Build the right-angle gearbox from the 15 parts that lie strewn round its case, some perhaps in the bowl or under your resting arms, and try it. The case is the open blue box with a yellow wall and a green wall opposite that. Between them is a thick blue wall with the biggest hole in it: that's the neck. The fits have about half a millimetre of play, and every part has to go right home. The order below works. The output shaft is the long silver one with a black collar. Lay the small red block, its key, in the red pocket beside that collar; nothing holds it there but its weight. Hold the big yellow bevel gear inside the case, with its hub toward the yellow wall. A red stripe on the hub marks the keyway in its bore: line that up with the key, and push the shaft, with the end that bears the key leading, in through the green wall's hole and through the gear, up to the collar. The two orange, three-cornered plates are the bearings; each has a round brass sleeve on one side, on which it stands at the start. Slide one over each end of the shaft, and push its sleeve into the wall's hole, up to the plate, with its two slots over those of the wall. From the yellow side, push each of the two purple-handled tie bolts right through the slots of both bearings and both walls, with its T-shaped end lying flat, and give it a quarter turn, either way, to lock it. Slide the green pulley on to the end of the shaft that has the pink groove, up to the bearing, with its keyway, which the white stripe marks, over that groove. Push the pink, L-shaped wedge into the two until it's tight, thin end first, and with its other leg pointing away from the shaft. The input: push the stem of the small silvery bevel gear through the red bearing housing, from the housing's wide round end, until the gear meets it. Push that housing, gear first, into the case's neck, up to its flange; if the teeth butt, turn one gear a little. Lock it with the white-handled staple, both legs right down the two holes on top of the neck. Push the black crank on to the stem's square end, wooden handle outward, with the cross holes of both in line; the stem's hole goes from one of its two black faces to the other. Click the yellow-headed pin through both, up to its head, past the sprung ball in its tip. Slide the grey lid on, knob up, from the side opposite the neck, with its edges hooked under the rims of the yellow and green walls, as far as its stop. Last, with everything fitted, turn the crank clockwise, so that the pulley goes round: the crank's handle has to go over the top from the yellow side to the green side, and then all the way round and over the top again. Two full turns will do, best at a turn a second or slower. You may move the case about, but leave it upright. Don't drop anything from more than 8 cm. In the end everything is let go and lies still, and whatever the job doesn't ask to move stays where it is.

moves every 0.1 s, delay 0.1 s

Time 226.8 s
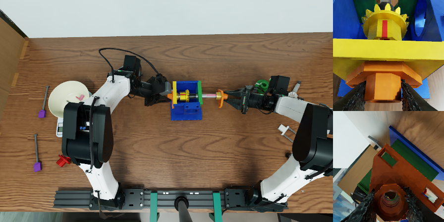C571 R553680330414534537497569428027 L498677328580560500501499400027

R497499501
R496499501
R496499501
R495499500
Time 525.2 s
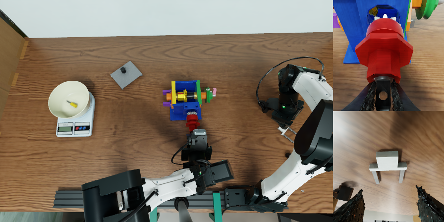C571 R615687301535587465568501573048 L519677290498547588600502501011

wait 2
L500498502
L499498504
L499498505
L499499505
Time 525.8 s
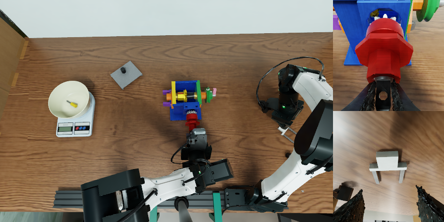C571 R615687301535587465568501573048 L519677290498546589600502501011

L500500503
hold
hold
hold
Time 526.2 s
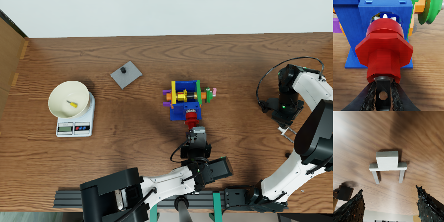C571 R615687301535587465568501573048 L519676292498546589600502501011

L501501501
L500501502
L500502503
L500502503500500501490
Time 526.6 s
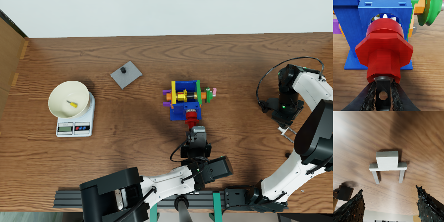C571 R615687301535587465568501573048 L519676292498546589600502501011

L501502503
L501502504
L501501505
L500501506
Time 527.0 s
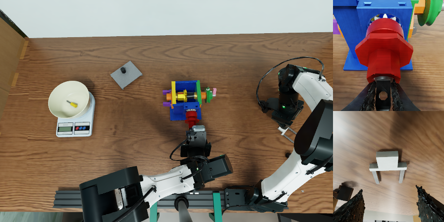C571 R615687301535587465568501573048 L519676293498546589600502501011

L500501507
L500501507
L500501508
L499500509
